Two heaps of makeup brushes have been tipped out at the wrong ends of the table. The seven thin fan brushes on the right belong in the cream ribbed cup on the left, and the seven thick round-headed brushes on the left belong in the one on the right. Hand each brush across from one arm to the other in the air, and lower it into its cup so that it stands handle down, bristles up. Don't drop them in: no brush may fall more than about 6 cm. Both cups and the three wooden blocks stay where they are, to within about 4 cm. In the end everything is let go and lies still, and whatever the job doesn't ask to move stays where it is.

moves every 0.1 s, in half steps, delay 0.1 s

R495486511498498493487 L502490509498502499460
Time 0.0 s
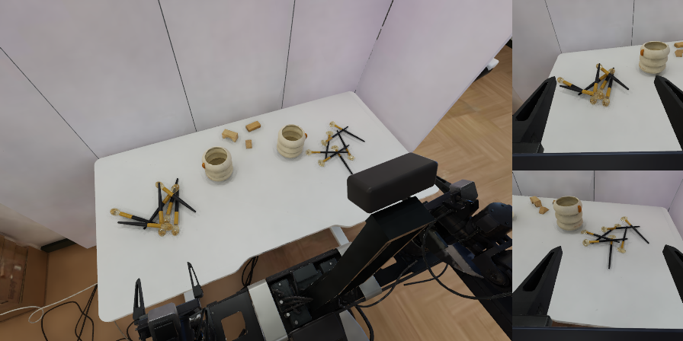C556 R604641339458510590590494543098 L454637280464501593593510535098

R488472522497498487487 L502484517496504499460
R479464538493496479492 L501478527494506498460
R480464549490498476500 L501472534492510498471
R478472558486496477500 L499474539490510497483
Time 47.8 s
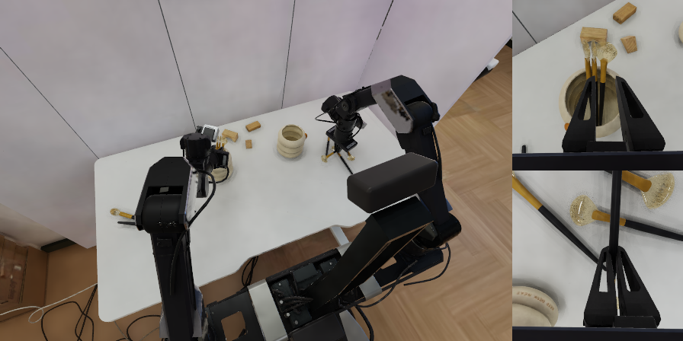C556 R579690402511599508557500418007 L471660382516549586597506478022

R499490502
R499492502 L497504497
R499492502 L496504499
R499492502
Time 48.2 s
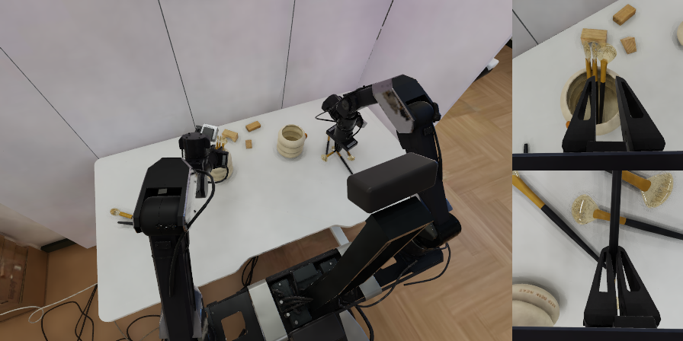C556 R579690402511599508557500418007 L470660382516549586597506478022

R499494502
hold
hold
hold
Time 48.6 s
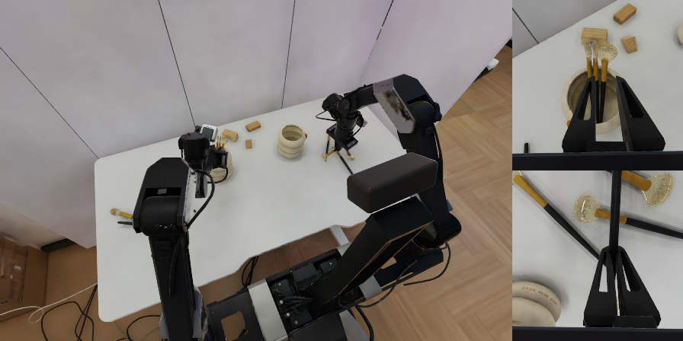C556 R579689402511599508557501418007 L470660382516549586597506478022

R488494492498494508494 L516496496506508502514
R473488486494488515494 L531492492513516506514
R460480479492482523494 L547488486519524507508
R454480473490480528494 L559484483521530508500
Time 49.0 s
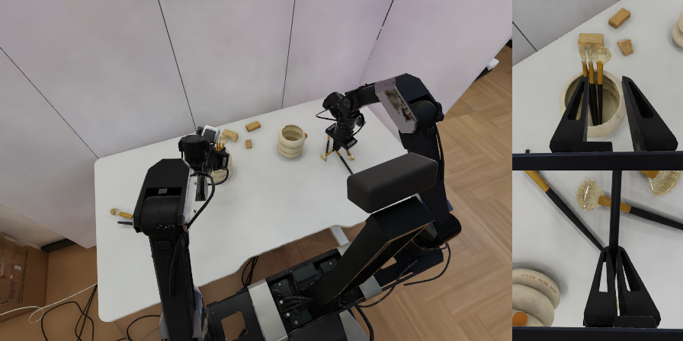C556 R575687400501600505563504422007 L474658381523543587595511470035

R450476472490478530494 L561484482523530508500
R450478470490478528494 L561486484523530508500
R448478469488478528494 L563492482520530510500
R448478469488478528494 L561494482520530510500
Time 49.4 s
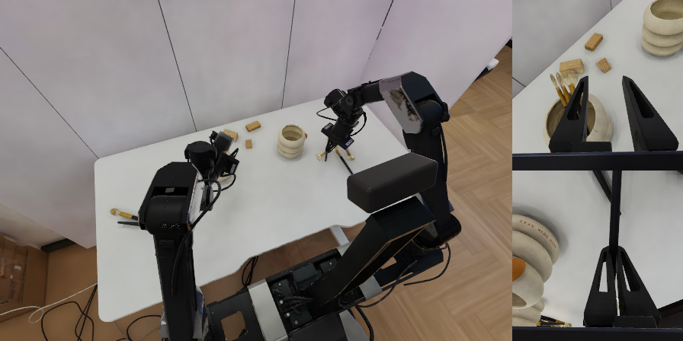C556 R565682394479598496573512432007 L485655378539531587585524453035

R450478472490478528494 L561494482522532510500
R450478472490478528494 L561496482522530510500
R448476471490476528494 L561500482521530508500
R448478471490476530494 L563500482521530508500
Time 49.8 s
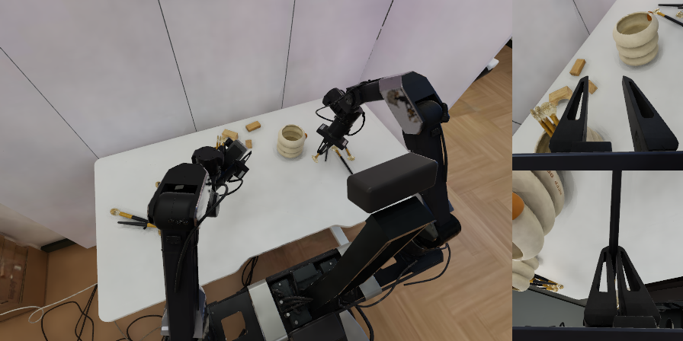C556 R555677389461591484579524443007 L497653374555521581571538441035

R448480471488478530494 L559502483520530510500
R452482470488478528494 L561502482520530510500
R450482470488478528494 L561502484521530508500
R450482470488478528494 L561504484523532508500
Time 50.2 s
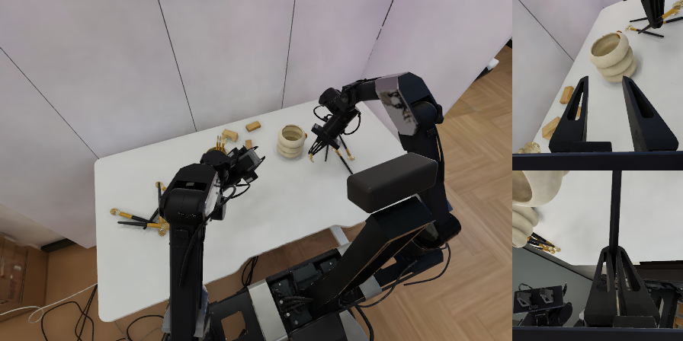C556 R546672383446579470580538454007 L508654371570515570555552434035

R448484469488476528494 L561506484523530508500
R452484472489478526494 L558506485521528508500
R468492481492486514494 L540504490513518506500
R473494484494490513494 L533502493512516503500
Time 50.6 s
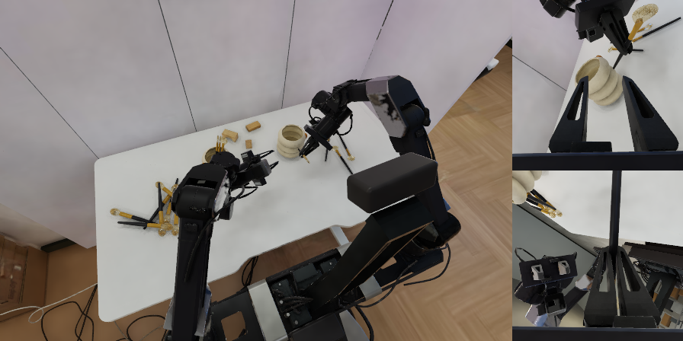C556 R537668378439567458579548462007 L518655368581511558540563433035

R473490484494488515494 L533502493513516504500
R474492482494488515494 L534504491513516506500
R475496485495490511494 L529504492509514505500
R486500490496494505494 L518500497506508502500
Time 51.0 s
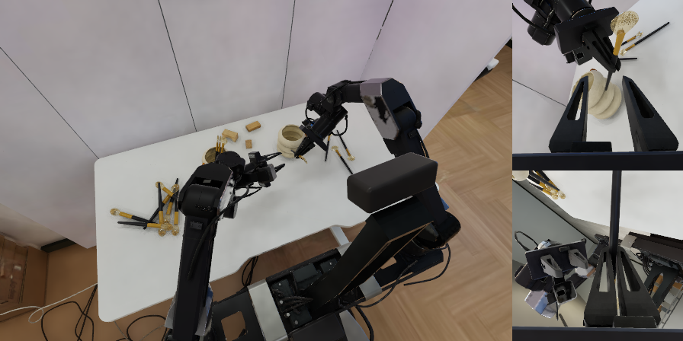C556 R533666376436559451576555466007 L523656367586509551531570435035

R488500490496494505494 L515502498504506501500
R486498490496494507494 L518502495506508502500
R484498489496494507494 L521502493506510502500
R484498489496492507494 L520502495506510502500
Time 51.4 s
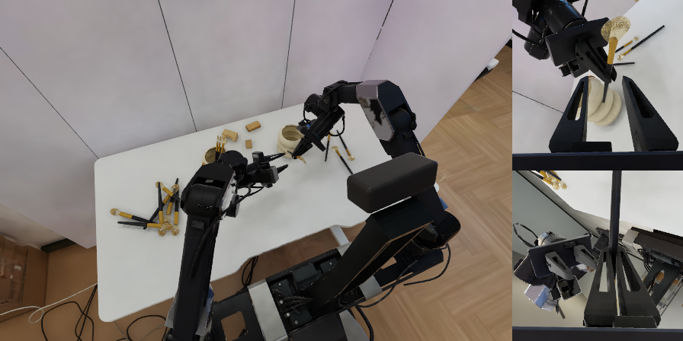C556 R531665375435555448575558467007 L525656366588508547527572436035

R484498489496492507494 L520502495506508502500
R488500492496496505494 L516500496504506501500
R493502494 L509500496
R497502495 L504498499
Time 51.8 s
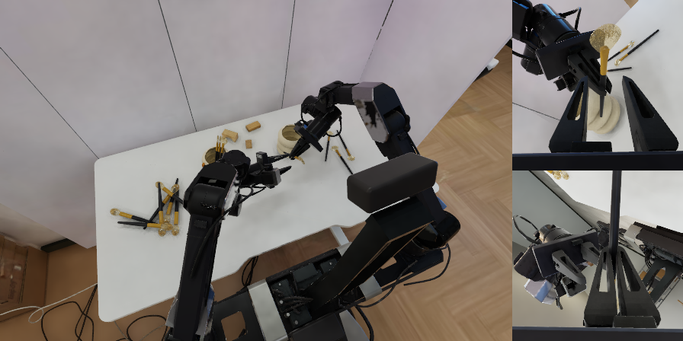C556 R529664374434552445574560468007 L527656365590508544524574437035

R497502495 L504500499
R497502497 L504500499
R497502497 L504498499
L504498499
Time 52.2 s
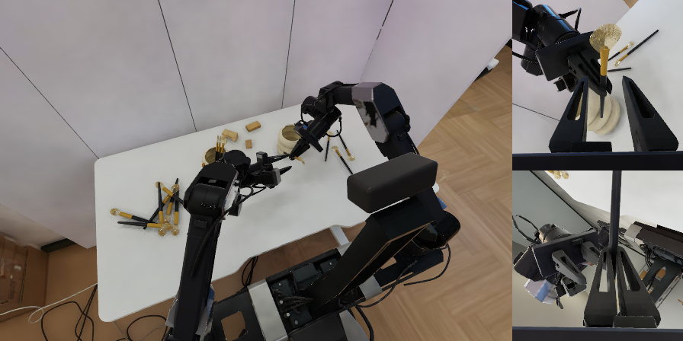C556 R529664373434552445574560468007 L527657365590508543524574437035

hold
hold
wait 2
L514502508502500501489
L531502517502500501489
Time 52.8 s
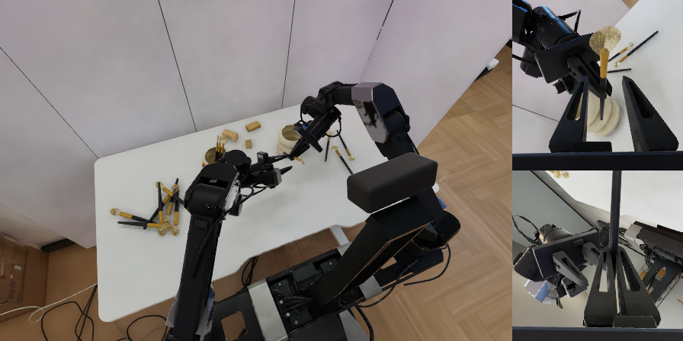C556 R529664373434552445574560469007 L529656366590508543523575438031

L540506519501500502493
L540508519
L523504513500500500476
L509504505500500500476
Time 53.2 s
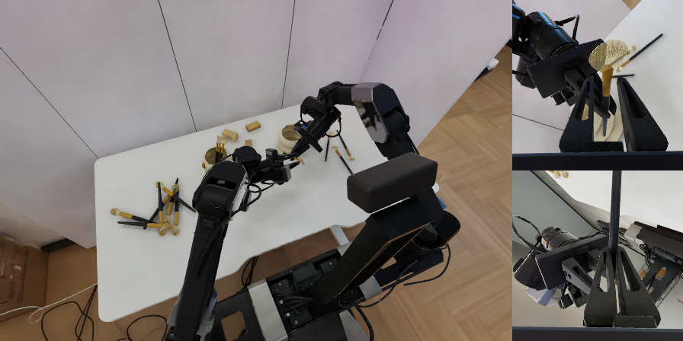C556 R529664373434552445574560469007 L536657369590508542522576438012

L499502502498498499489
L498502501498498499493
L498502501500498500493
L498502501500498500493
R500500500500500500514
R500500500500500500514
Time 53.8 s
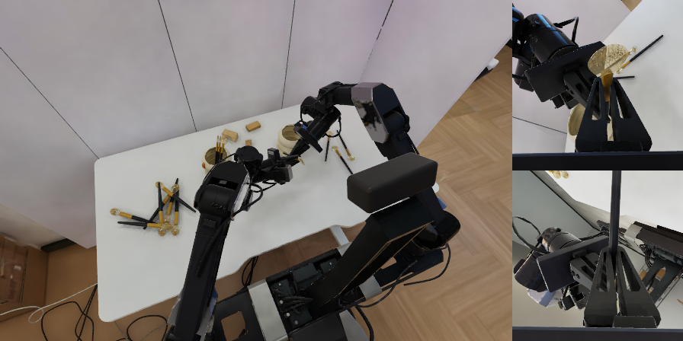C556 R529664373434552445573560469009 L536657369590508543523576439008

R500500500500500500511
hold
hold
hold
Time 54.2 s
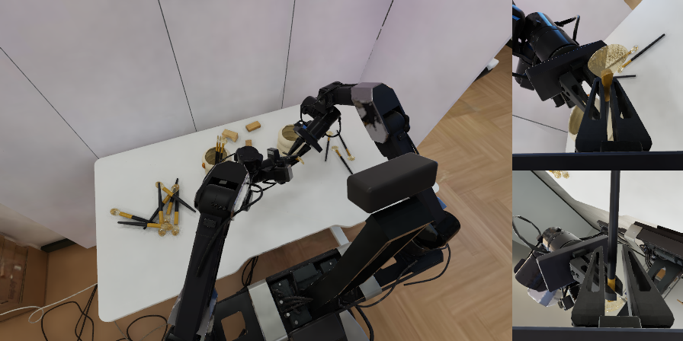C556 R529664373434551445573560469020 L536657369590508543523576439008

hold
R515488513 L496500499
R528478524 L493500496
R534480534505502497500 L478490498493494496493
R535490537508502494500 L461480499488486492493
R542502535517500490500 L444466501486478490493
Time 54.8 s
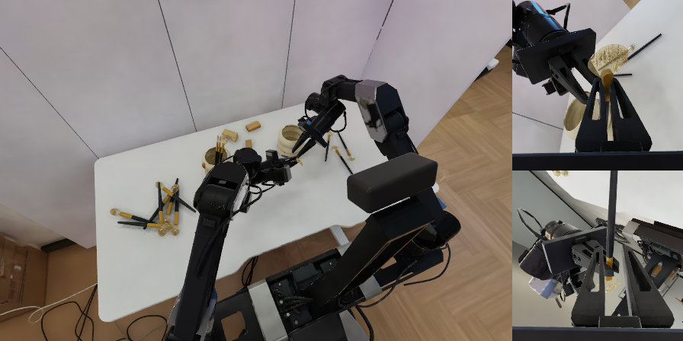C556 R534661377436554445575559471020 L532657368588508546527571435008

R551512539525500486500 L435460501485474487493
R557514541529500485500 L432462500483472485493
R557512541531500486500 L431464502481472486493
R556514538531500484500 L431466504481474486493
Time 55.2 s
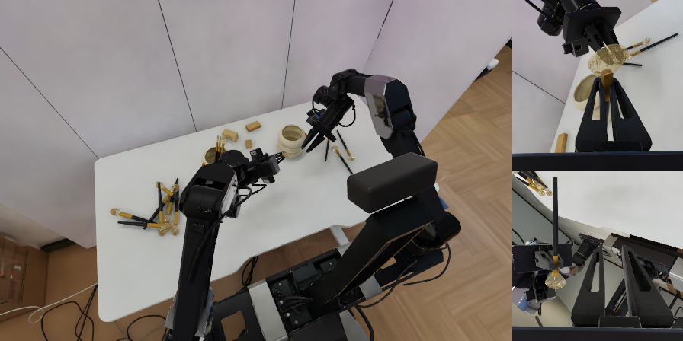C556 R544665384443569455581555482020 L520651369579507560546559433008

R556514536531498484500 L430464506481472486493
R556514536531498484500 L426470506481472486493
R556514536530500483500 L428472507481474486493
R556516536530500483500 L426476511482472489493
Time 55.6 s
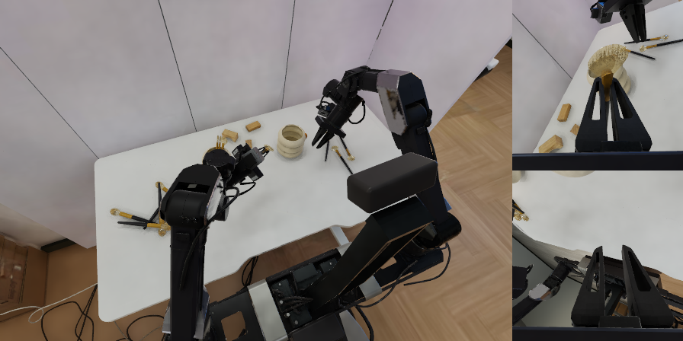C556 R554669391453584471588547495020 L507645370568510573563543435008

R556516536531500484500 L426478513482472489493
R556516536531500484500 L428480513481474486493
R557514534530498483500 L425482517481474486493
R557514534530498483500 L426486521483474487493
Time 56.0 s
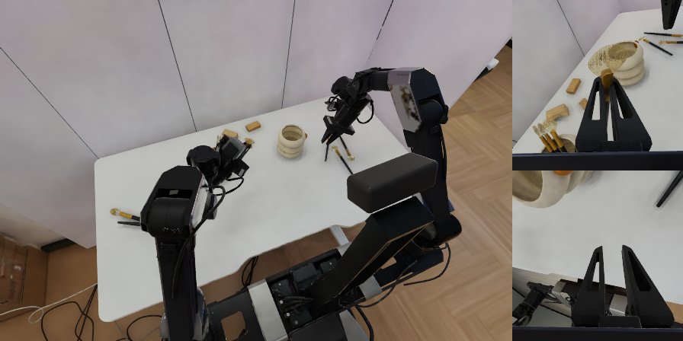C556 R565673398464593489593536506020 L493643372555516582577527442008

R559516535530500483500 L427486525485474487493
R559514535530500483500 L428490528484474489493
R559514535530500483500 L428490528484474489493
R557516534530500483500 L431490533484474489493
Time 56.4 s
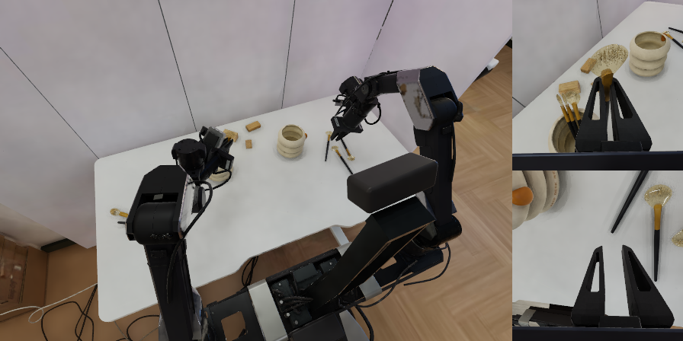C556 R575676405476597509596523514020 L479643377542523588588513455008

R555516532530500483500 L435490534484476489493
R538510519518500488500 L458490524491486493493
R533506515515500492500 L468494526493488494493
R532506519517500490500 L471498529491486493493
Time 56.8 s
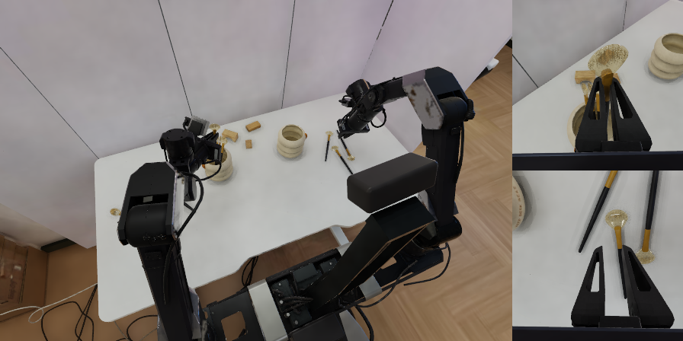C556 R582679410484596524598512518020 L471642382533528590594503465008

R534506518517502490500 L471498531491486493493
R529506514512502493500 L477500525493488496493
R518502509507502496500 L486498515496494499493
R516500509507500496500 L490498512497496497493
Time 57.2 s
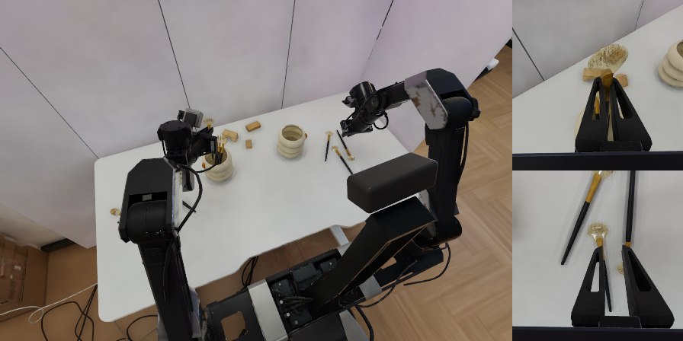C556 R587681412488594531598506519020 L467642387527532591596499472008

R516500509507500496500 L490498514497494497493
R518500509507502496500 L489500518497494497493
R518502509507502496500 L491500516496494499493
R516500509507500496500 L491500516496494499493
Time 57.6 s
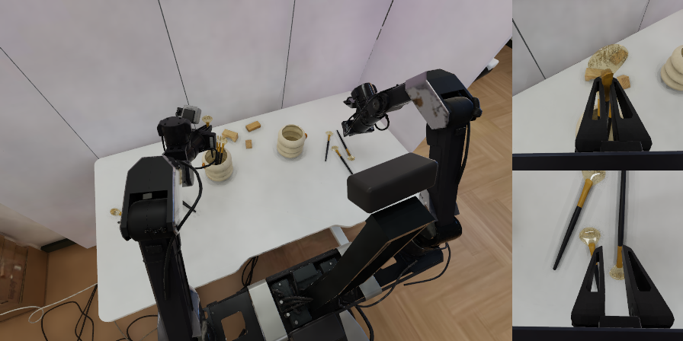C556 R589681414490593536598503519020 L465642389525534591597496475008

R518500509507500496500 L491498516
R514500508 L495498511499498498493
R511498505 L496500505
R508498502
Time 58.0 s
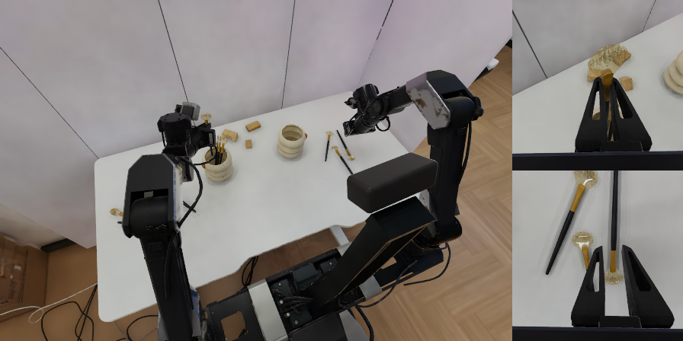C556 R590682415491592538598501520020 L464642391524535591597494477008

R508498502
R506498502
R505496504
R505496504
R503498503
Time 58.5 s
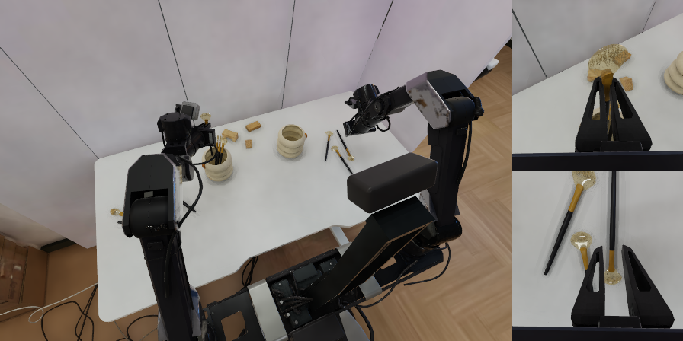C556 R591681415492592539598501520020 L464642391524535591597494477008

hold
hold
hold
R501514498492500498500 L498520499498500501493
R501528496484500498500 L496538499496500501493
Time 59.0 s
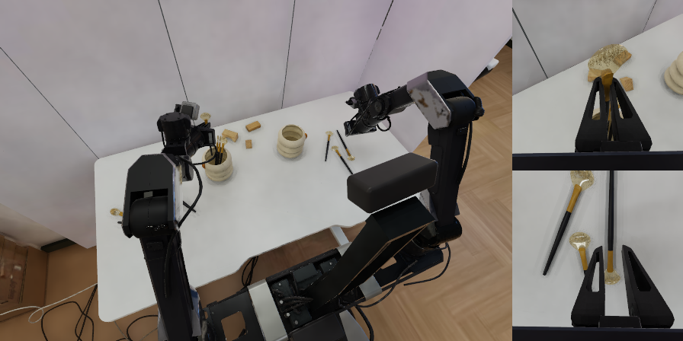C556 R591681415492592538598500519020 L464643391524535591597494477008

R504548495474500495500 L496560499492500500493
R504558493469502493500 L496576499490500499493
R501558496472500494500 L499578498490500499493
R500554500478500498500 L499576498489502501493
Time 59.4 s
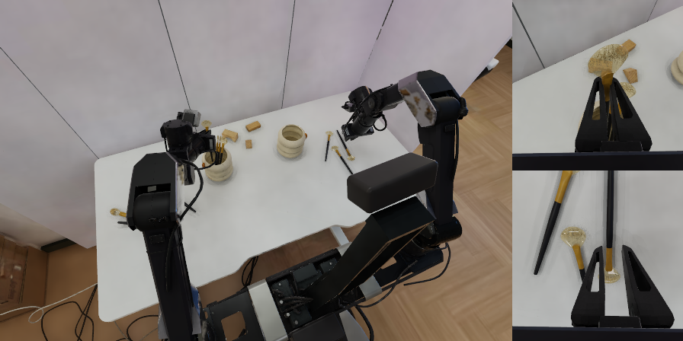C556 R592691414497598521598499519020 L463655392523540589597492478008

R499546502485500500500 L499564498490502499493
R499540504492500500500 L498556499492500500493
R498534501 L498546499
R498532501 L501542498496502501493
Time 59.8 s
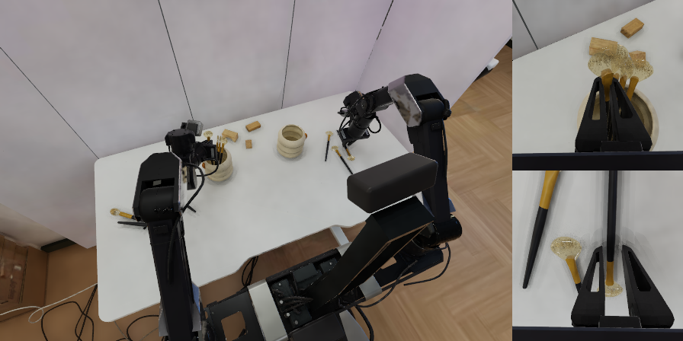C556 R592698414498599514598500519020 L463665392523544587597491478008

R498520501500500500480 L501526496496502501515
R498512499499500502480 L501510498498500499515
R498510493498500501492 L502500501500500500511
R498510493496500501494
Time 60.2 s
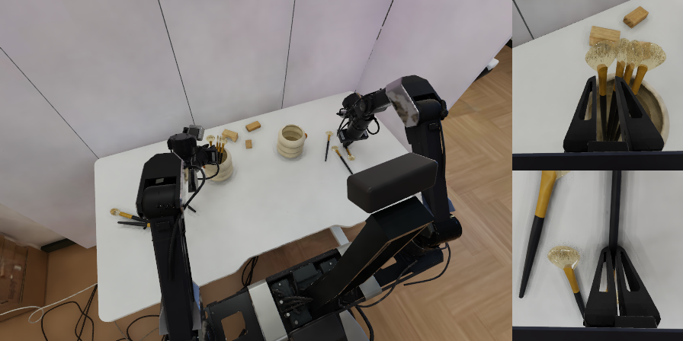C556 R592699415497599516598499519007 L462670392523546586597491478021

R498510493496500501494
R497510495498500501494
R498510493
R498498493 L499488489
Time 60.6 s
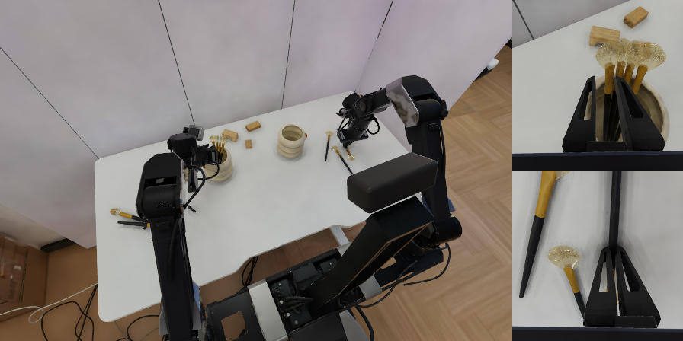C556 R592699415497599516598500519007 L462670392523546586597491478021

R500484494 L497478481
R499464496 L493464471
R499446502 L489458464
R497440510 L489462466
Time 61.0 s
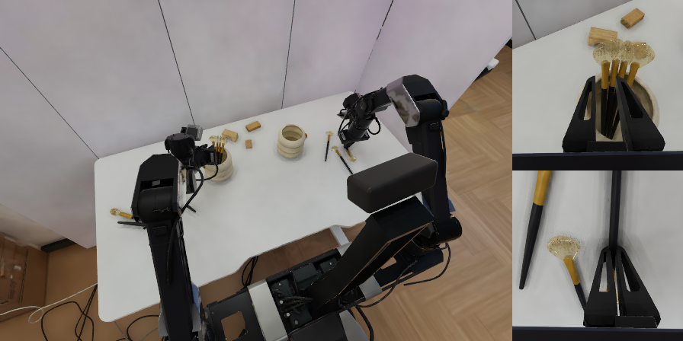C556 R592696413497599512598500519007 L462664387523546586597491478021

R497446512 L492468471
R498466508 L494486484
R498480506 L498496493
R498488506
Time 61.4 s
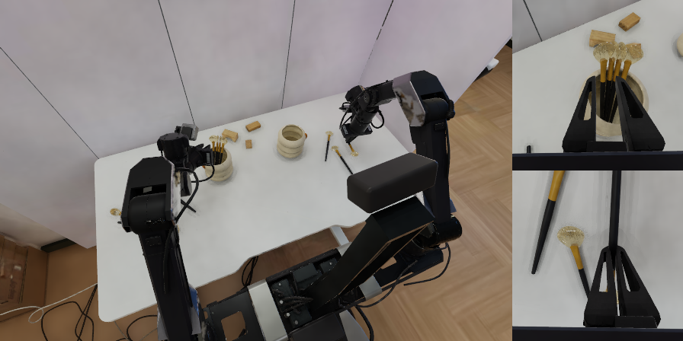C556 R592691414497599513598500519007 L461659384523545586597492478021

R499488504
R499488504
R499488504
R499490504
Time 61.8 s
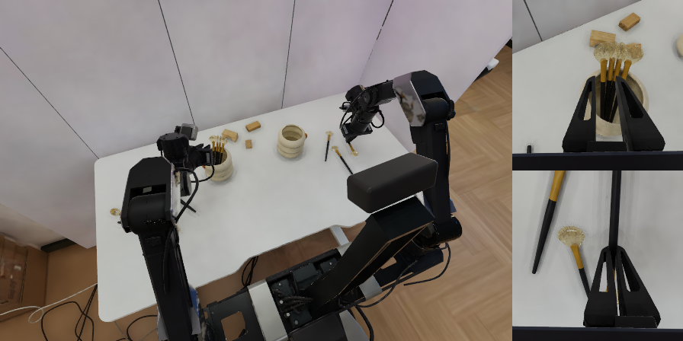C556 R592690414497599514598500519007 L461659384523546586597492478021

R499494504
hold
hold
hold
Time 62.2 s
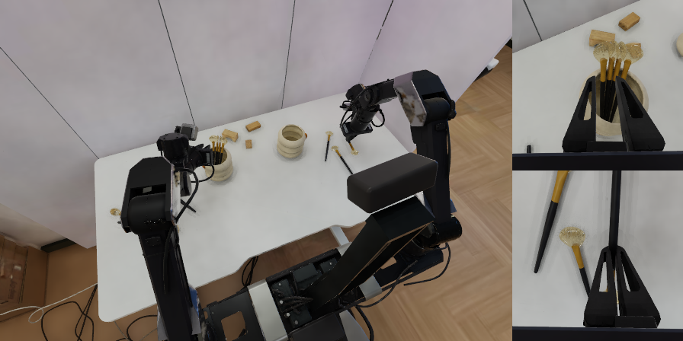C556 R592689414497599514598500519007 L461660383523546586597491478021

R487494488495500505494 L516500494505508504515
R473488478489498509494 L535498487512514510515
R457480467484496512494 L555498482517520515508
R448476463481498516494 L570498480520524518500
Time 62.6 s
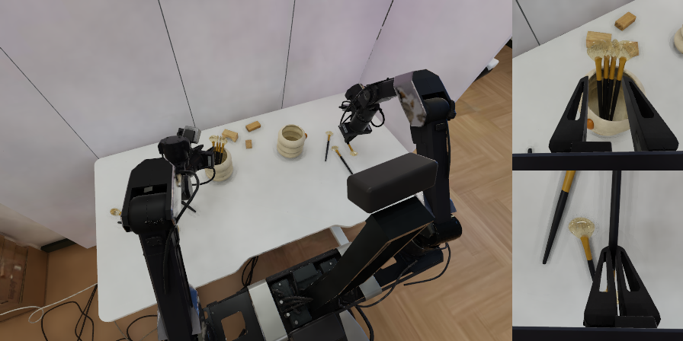C556 R588687410491599507598507519007 L465660381527542587596500471035

R445476460481498517494 L575496477522526519500
R447476460483496516494 L573498477522526519500
R449476459481496516494 L573498477520524518500
R447476458481496517494 L573498477520524518500
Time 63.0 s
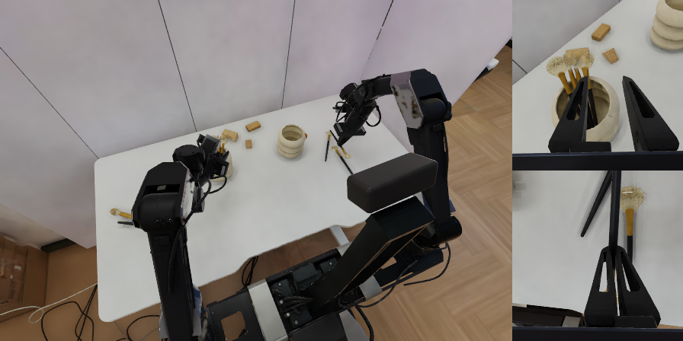C556 R577683402479598493596522519007 L478658377536532587588519457035

R449476459481498517494 L575500475520526518500
R449478459481498516494 L573502477520526518500
R447478458481496516494 L573502477520526518500
R447478458481496517494 L573500477520526518500
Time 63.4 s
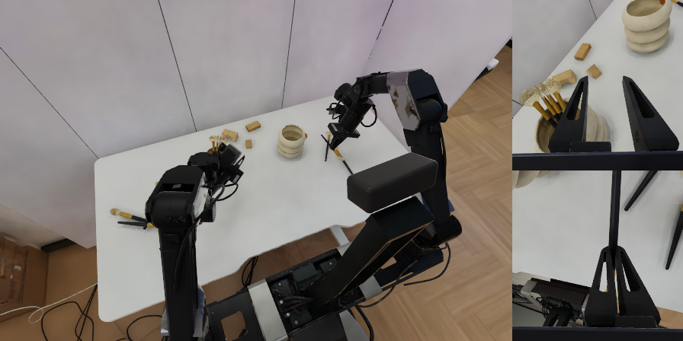C556 R567677394468593480592536517007 L491658373547525584576537447035

R448480456479496517494 L573500477520526518500
R450482457479496515494 L573498477520526518500
R448482456479496515494 L573500477520524518500
R448480456479498515494 L573498477522524519500
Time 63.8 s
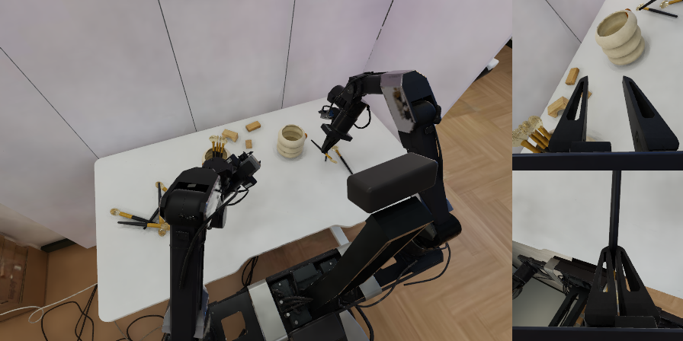C556 R557672385457584467586549513007 L504657369558520579560555442035

R450480457479498515494 L573500475520526518500
R450480457481496516494 L571500474520526518500
R450480457479496517494 L571496476522526519500
R451482459479496515494 L570496478520524516500
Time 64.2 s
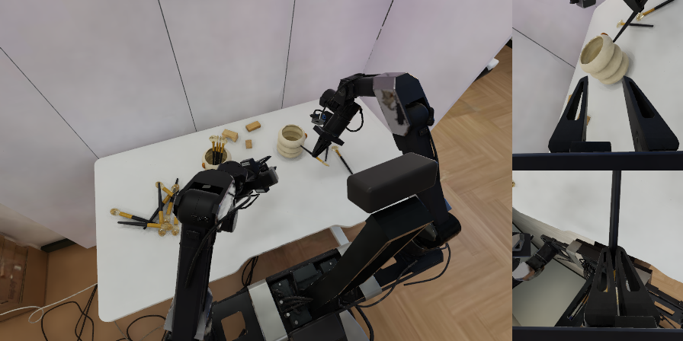C556 R547667377448573455579560506007 L517658364568519571540571443035

R470492475487498509494 L547496486512516510500
R475494478490498508494 L541498488510514509500
R473490476490500508494 L538496490512514510500
R473492476490498508494 L541494488510514507500
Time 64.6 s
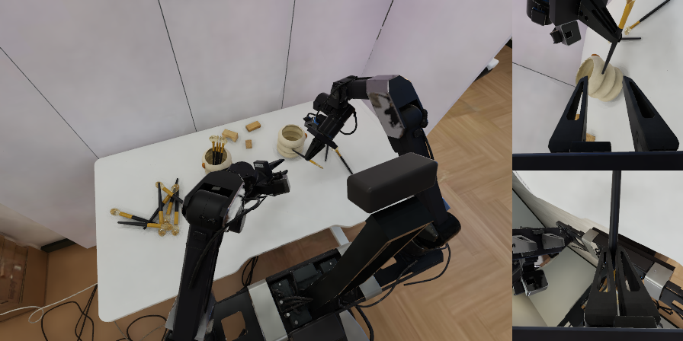C556 R541664372444565449575566501007 L525657361574518565529579446035

R477494479492498508494 L536496489509512507500
R489498489495498503494 L522498494505506504500
R490500491495498503494 L518498495505506504500
R488500490495500503494 L518498497505506504500
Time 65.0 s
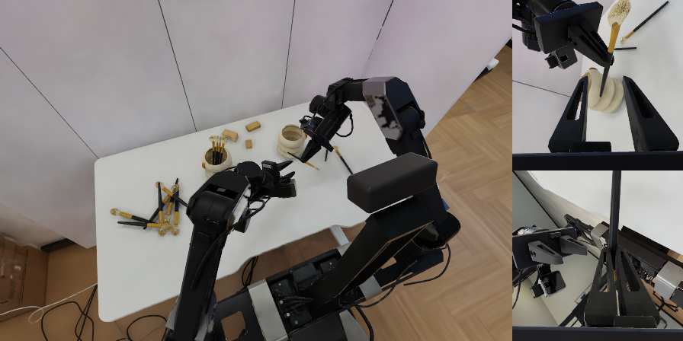C556 R538663370442561446573569499007 L530657360576518562522582448035

R487498488495500503494 L520498495505506504500
R489496489495498503494 L521498493505506504500
R489496489495498505494 L521498493505506504500
R488498490495500505494 L520498495505506504500
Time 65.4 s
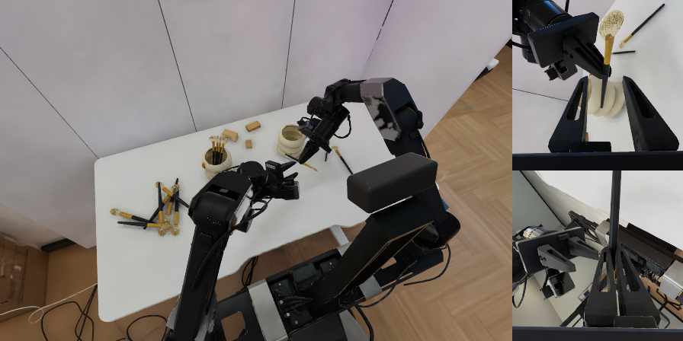C556 R536662368441558444571570497007 L533657359578519560518585450035

R492502492 L515498498
R497504495 L509498498
L504498499
L504498499
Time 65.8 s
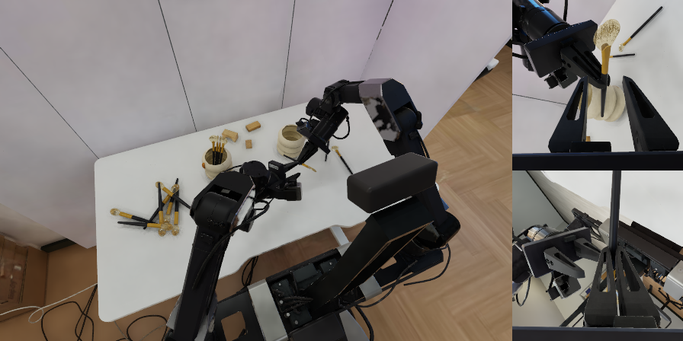C556 R535662367440556443570571496007 L534657359579518559517585451035

L504498499
L504498499
L504498499
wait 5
L514506510500502500488
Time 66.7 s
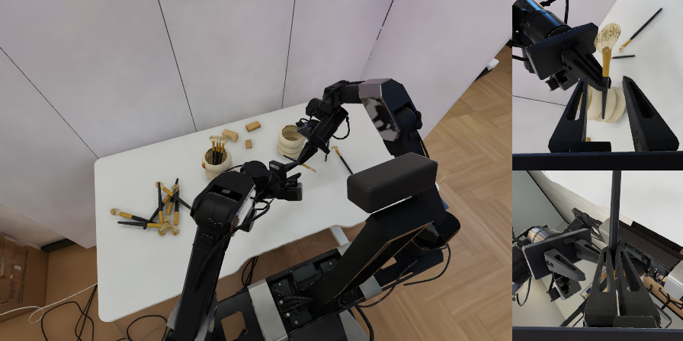C556 R535662367440556443570571496007 L534656358579518559517586451035

L528510520502502501488
L535512524502502501493
L535514524
L520506516500500500476
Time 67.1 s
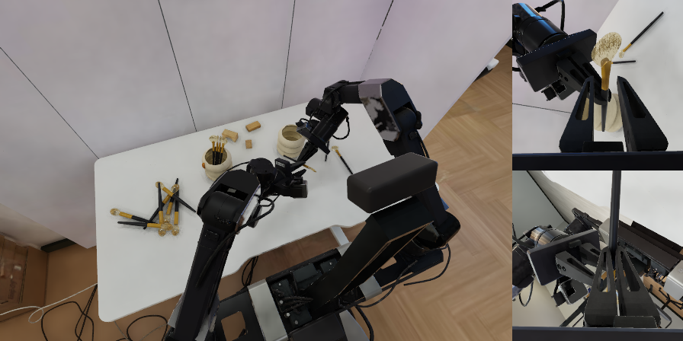C556 R535662367440556443570571496007 L540658362580518557516586451024

L509504507500498500476
L499502502500498500489
L499500502500498500493
L500502500500498500493
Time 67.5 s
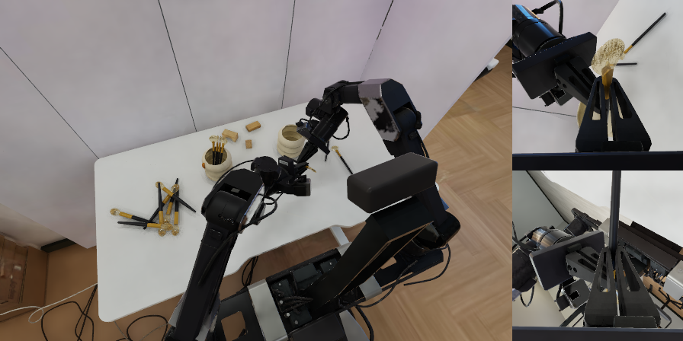C556 R535662367440556443570571497007 L541658363580518557516586452008

L500502500500498500493
R500498500500500500514 L500502500
R500498500500500500514
R500500500500500500511
hold
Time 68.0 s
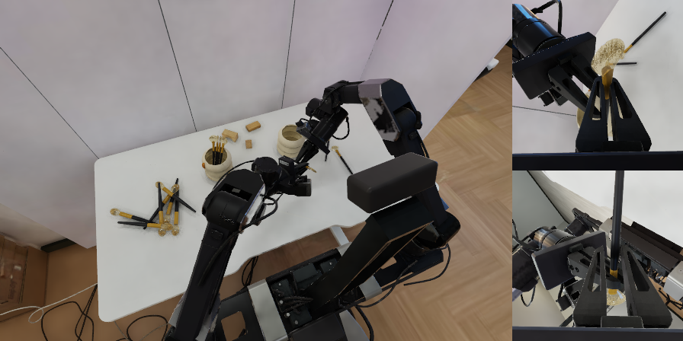C556 R535662367440556443570571496019 L541659363580518558516586452008

hold
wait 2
R513488514 L494498498
R524476525 L493498496
R532480536505502497500 L475494501493494494493
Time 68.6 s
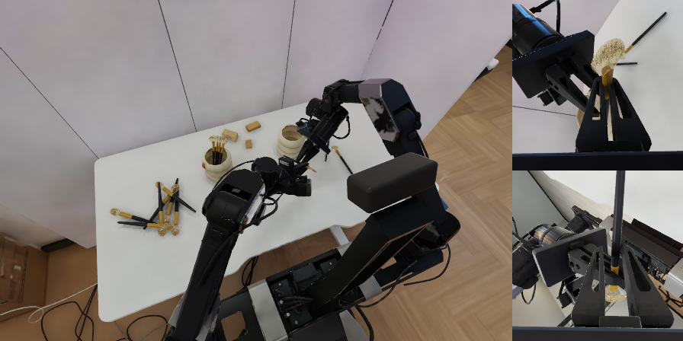C556 R536659367441555441570571497020 L541659363580518558516586452008

R534492534509502496500 L458488509489486489493
R541506532519502491500 L437480516486478484493
R549516532527504487500 L431476518484474481493
R552516531531504486500 L426478519483474481493
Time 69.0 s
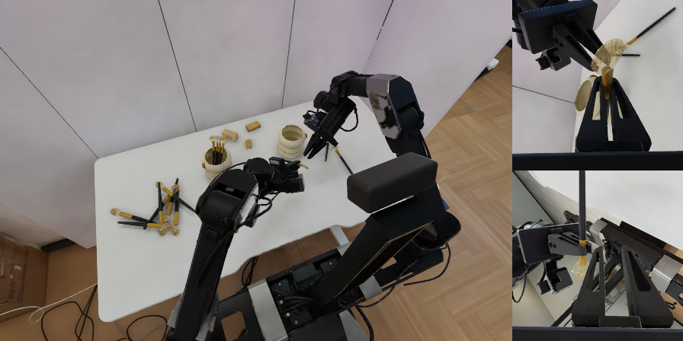C556 R544661374444566449575566504020 L532656365574516566531578446008

R550518528531504486500 L426476519483474481493
R549522526531504484500 L424476520484472481493
R551522525530504483500 L424476518484472481493
R551520525529504485500 L424478518483474481493
